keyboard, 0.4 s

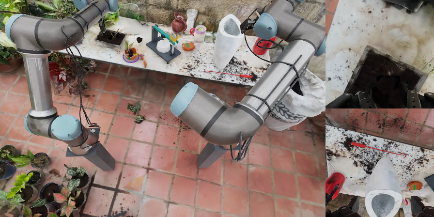R 435 556 746, 1 87 49, -100 4 -5, 88. L -390 821 1077, 0 100 -1, -22 1 98, 50. Camera 947, 2 87 49, 100 -2 0

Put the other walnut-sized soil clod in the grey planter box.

L> d89 f14 w11 e4 z16
